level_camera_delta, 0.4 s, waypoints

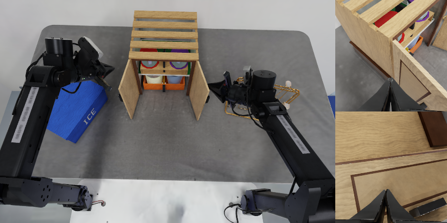R 152 646 381, -73 43 54, 34 90 -26, 0. L -183 582 408, 53 65 54, 68 6 -73, 0. Camera 855, 1 92 40, 100 -1 0

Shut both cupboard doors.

R500501500500501500500 L506536484497514495500
